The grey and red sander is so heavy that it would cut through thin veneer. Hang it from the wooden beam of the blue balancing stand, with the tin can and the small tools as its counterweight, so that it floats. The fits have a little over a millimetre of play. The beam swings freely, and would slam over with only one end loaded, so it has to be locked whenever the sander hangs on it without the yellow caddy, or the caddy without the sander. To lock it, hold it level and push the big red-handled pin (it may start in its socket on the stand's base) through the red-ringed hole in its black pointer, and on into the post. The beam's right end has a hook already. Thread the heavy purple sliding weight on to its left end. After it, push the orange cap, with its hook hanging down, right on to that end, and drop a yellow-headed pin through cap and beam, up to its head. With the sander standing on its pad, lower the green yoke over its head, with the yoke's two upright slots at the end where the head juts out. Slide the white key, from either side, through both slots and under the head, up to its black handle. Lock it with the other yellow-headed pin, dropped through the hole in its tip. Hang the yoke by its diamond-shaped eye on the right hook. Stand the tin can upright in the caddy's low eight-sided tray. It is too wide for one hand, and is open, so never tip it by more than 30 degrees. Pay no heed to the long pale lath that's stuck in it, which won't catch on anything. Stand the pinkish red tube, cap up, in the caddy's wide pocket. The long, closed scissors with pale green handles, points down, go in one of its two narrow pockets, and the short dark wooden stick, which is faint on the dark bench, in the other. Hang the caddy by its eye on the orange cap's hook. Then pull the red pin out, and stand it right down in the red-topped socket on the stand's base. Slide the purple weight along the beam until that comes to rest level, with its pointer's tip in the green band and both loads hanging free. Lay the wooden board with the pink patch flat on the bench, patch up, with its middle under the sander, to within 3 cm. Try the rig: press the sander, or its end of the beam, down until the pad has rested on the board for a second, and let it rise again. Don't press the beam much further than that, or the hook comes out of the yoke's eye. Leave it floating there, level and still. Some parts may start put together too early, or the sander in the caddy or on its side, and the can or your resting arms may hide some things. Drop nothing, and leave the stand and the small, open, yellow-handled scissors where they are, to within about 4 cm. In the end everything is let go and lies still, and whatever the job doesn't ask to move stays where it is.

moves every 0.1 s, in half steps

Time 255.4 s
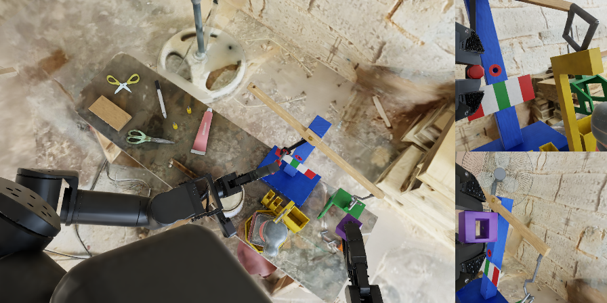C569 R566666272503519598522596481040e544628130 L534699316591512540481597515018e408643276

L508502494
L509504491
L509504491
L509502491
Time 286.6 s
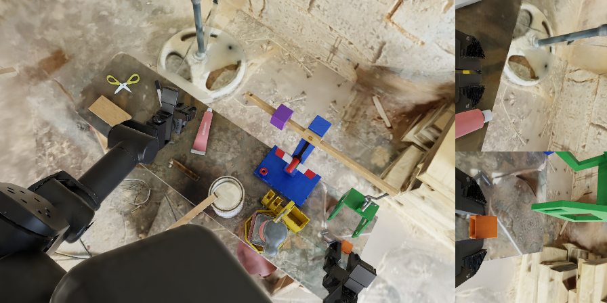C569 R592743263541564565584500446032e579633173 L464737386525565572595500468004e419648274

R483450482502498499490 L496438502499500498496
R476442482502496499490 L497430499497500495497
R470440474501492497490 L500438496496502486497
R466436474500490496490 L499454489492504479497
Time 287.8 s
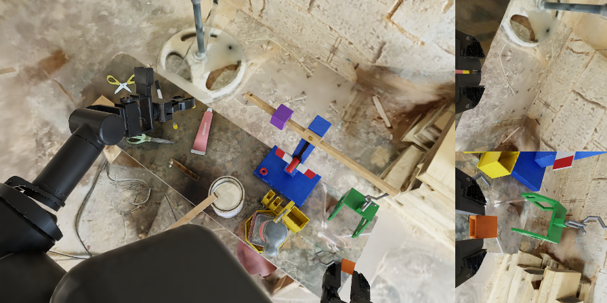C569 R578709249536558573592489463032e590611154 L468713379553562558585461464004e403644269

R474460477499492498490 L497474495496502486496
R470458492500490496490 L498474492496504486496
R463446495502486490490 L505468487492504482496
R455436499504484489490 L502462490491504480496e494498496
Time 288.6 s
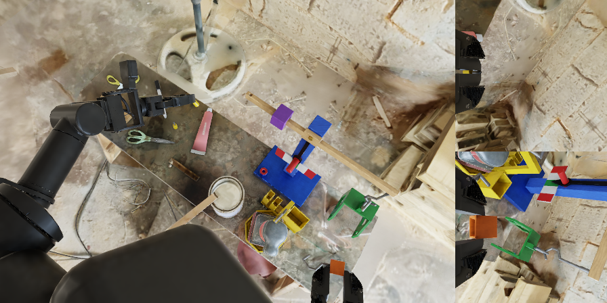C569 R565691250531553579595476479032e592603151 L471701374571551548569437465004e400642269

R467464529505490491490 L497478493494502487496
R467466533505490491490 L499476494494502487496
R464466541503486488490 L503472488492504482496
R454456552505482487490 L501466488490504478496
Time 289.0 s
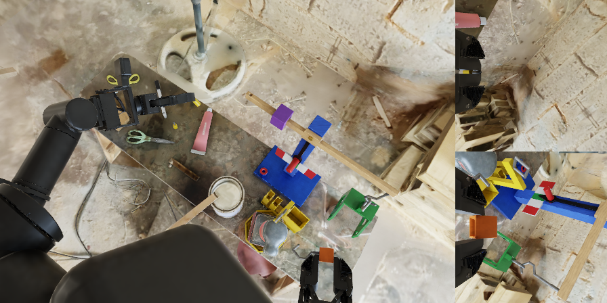C569 R558685258527549583594469488032e592606154 L472696371578544543560427467004e399641269

R470468536504488489490e494520507 L497476495493502486496
R469466537505490491490e493524508 L499474494496502486496
R461466540503488488490 L504466489493504481496
R453456551507484486490 L503466488490504478496
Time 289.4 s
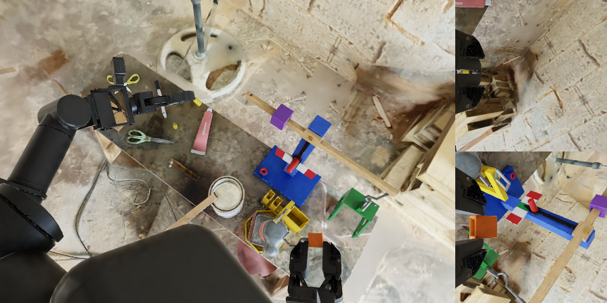C569 R552680264524546586592462495032e591611156 L473691369584537540550419470004e398641270

R470468536505488491490 L498478496494502487496
R470468534505488491490 L500474496496502486496
R464464541503486488490 L504466489492504479496
R453456551505484487490 L504464489490504478496
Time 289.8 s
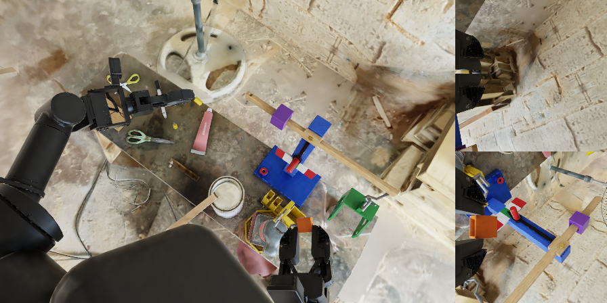C569 R544672273519542589588453504032e591616164 L474685366590527535537411474004e398640271

R470468536504490489490 L501474497494502487496
R470468536506490489490 L502472495495502485496
R464464541505486487490 L504466489492504479496
R455454550507484486490 L504464489490506478496
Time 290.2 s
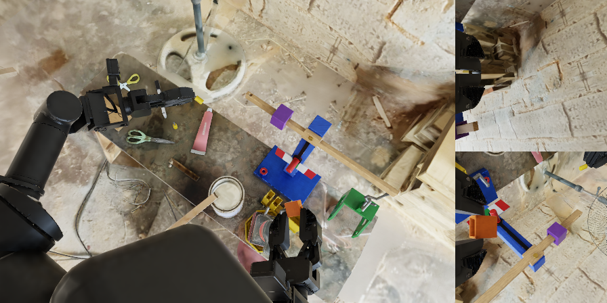C569 R537666281514538591583445510032e590622173 L475679363594517531524405479004e398640272

R470468534504490489490e487524535 L502474495494504487496
R470468534506490489490e486526535 L504474494496502486496
R463466539507488486490 L506468489493504481496
R455456550508486485490 L505464487490504478496
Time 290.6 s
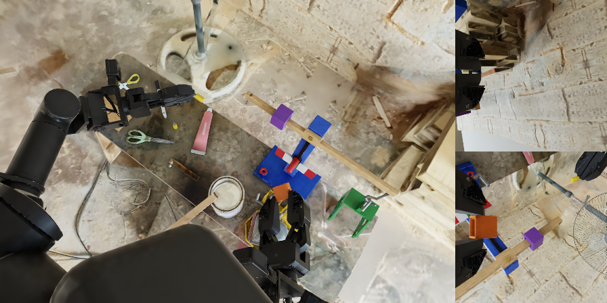C569 R531661288511534593577438514032e587627181 L476674361596508528513403482004e398639274

R470470534504490489490 L504476494493502486496
R471470533506492489490 L504476494493502486496
R464466541508490485490 L506468489491504480496
R457458549510488484490 L507464486492506477496
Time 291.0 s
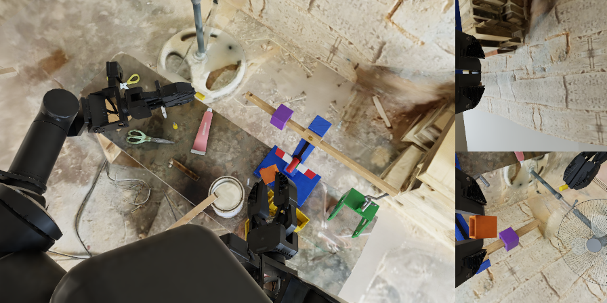C569 R523653297506528596568429517032e584630195 L478668358597495525498401489004e400640275

R472474531506492489490 L505476491495504485496
R471472533505492487490 L505476491493502486496
R464468541506490484490 L506468489491504480496
R457458549509488482490 L507464486490504478496
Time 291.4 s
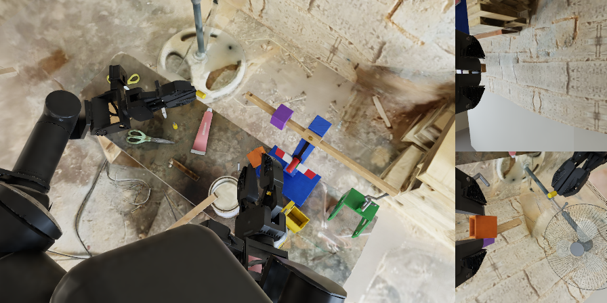C569 R516647305502524597560422518032e580630207 L479662356596484522485401495004e401640276

R473474532507492488490 L506476493493504486496
R471472533507492488490 L505476491495504485496
R463468539506490484490 L506470489493504481496
R457458549509488482490 L507464486490504478496
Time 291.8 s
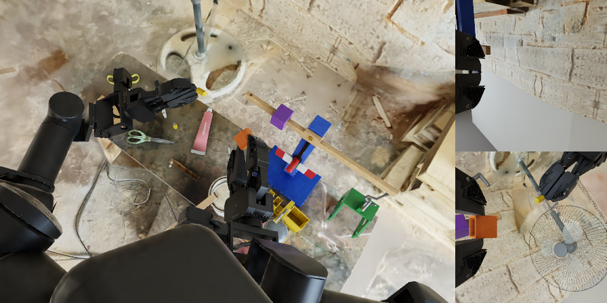C569 R509640313498520598550415518032e577626219 L480656353594473521472404501004e402641276

R473472532507492488490 L505476491493502486496
R474474534507492486490 L505476491493504486496e494494505
R464470541508490483490e486452564 L506468489491504480496e492494506
R459460550511490482490 L508470483491506480496
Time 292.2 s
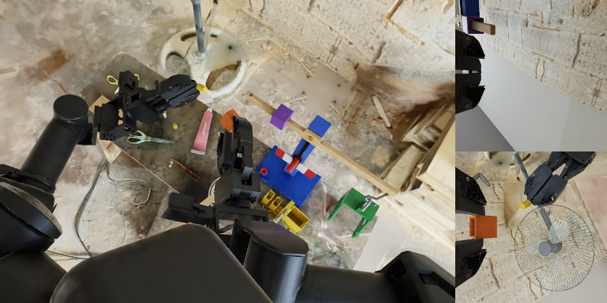C569 R502635321493515599540410517032e574619230 L481650351590462520460409507004e403641277

R475472536507494488490 L505484487494504487496
R480490542508492485490 L506476489492504484496
R479500558510488478490 L507462486489504476496
R481502559510488478490 L508464483489506476496e498498501
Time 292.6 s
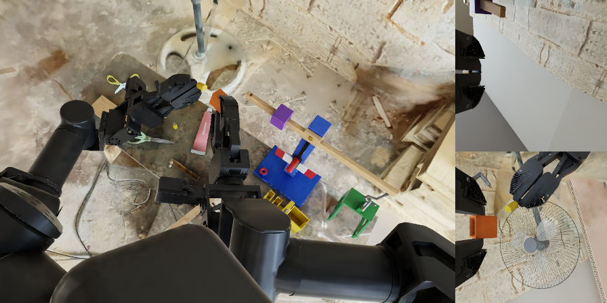C569 R496632330487510599528405514032e572609239 L482644348585451520448416514004e405642276

R499522554509490482490 L507468486492506477496e493494503
R512546550510492484490 L507472481491506480496
R522560547508494483490 L509470482490506478496
R514542529504496489490 L505478487493504486496
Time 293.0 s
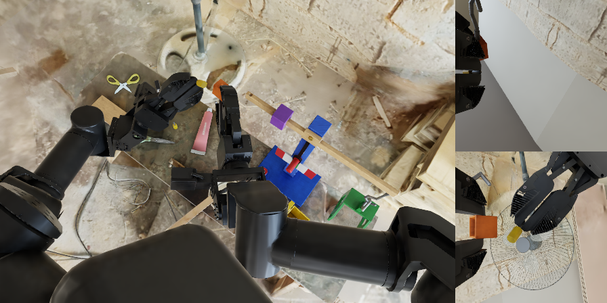C569 R497639339483506598518402509032e572604242 L483638345578441521437425521004e405642276

R517540527505498491490 L504476489493504486496e494496501
R516548534507496490490e493522494 L505468487492504482496e491496500
R525562539507496486490e490530493 L510470480491506480496
R520550524503498492490 L508482485494504487496
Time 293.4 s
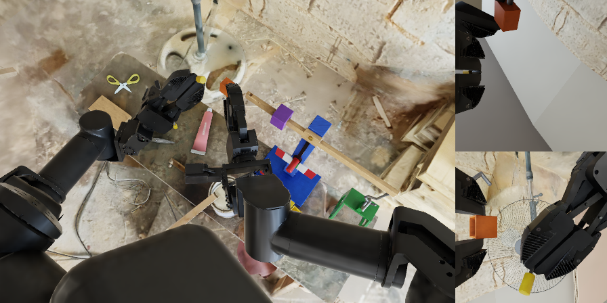C569 R501647346480502598510401505032e571606242 L484632343570433523429435526004e405643275

R515542522504498494490 L506482489494504487496
R509536524506496493490 L502478490493504486496e495496503
R515540522503498492490 L506480489494504487496e493494503
R513532518502498495490e492528488 L506484489496504491496
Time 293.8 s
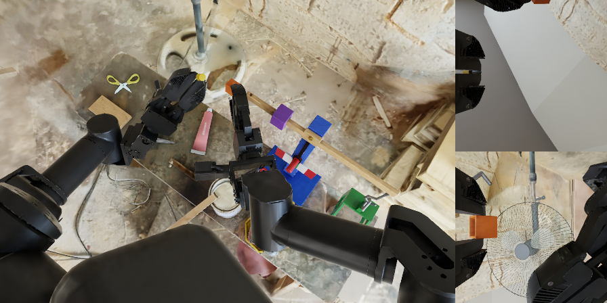C569 R504655351478501598505400502032e568609242 L485628341564427524423444531004e405643275

R507524514503498496490e495532485 L505488491497504493496
R509524509 L503490492497502495496
R506516508501498497490 L502490495499502494496
R501510506 L500492496e491492509
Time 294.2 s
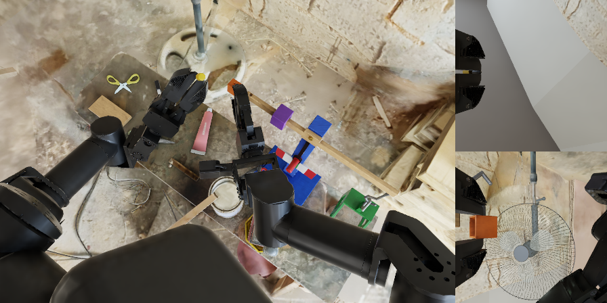C569 R505659354478500597503400501032e567613240 L486626340560424525421448533004e406643274

R503512505e497520488 L501494497498500496496e487490510
R500508504502500499490e496524486 L503494496
R504512503500500500490 L504498494498502496496
R502510504 L501496497
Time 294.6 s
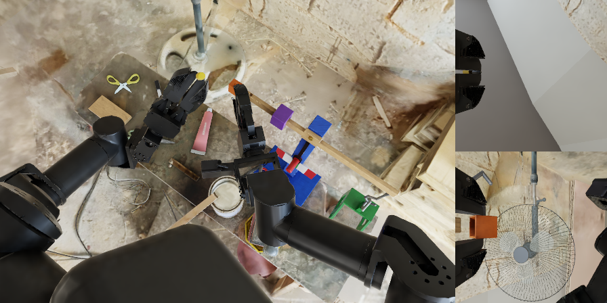C569 R506660355477500597502400500032e567616239 L486625340559423525420450534004e405642275

R502508504502498499490 L501494497498502496496
R499506503e496518491 L501496497
R497506499e498518490
R501504497 Le492494506
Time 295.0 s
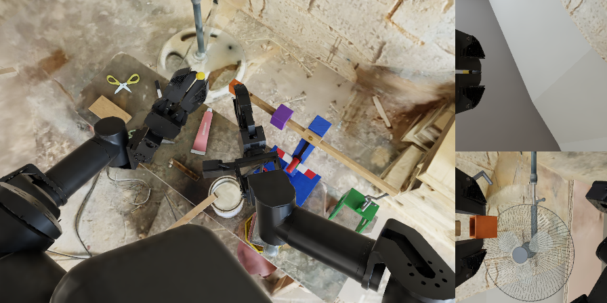C569 R506661355476499597501400500032e566618238 L486625339558423526420452534004e405642275

Le492494506
hold
hold
L501496502
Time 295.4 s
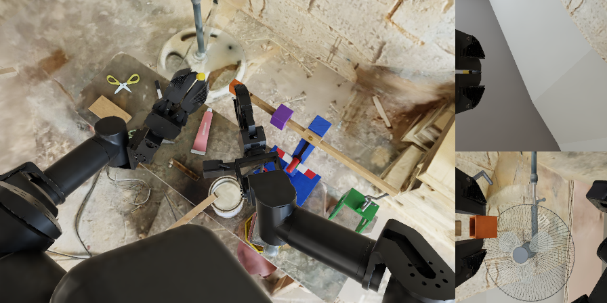C569 R506661355477499597502400500032e566618238 L486625339558423526420451535004e404642276

hold
hold
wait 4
R505500496501502497490
R508500494
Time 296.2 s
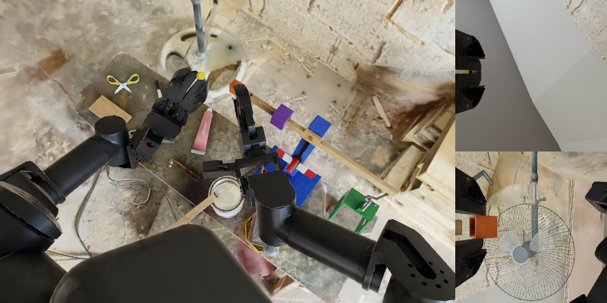C569 R506661355477499597501400499032e567618238 L486625339558423525420451535004e404642276

R510500493
R512500492
R512498492e509512482
R508498494e508516483
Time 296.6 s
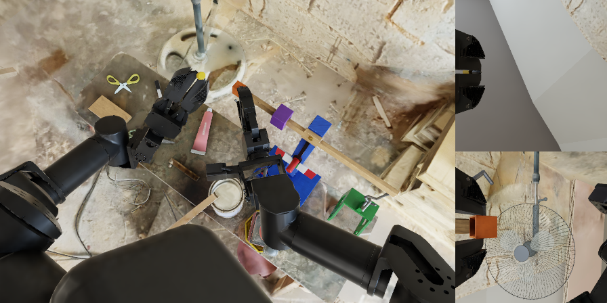C569 R509661353477499597500400499032e569618236 L486625339558423525420451535004e404642276

R510504493
R507500492
R510500493
R508498494
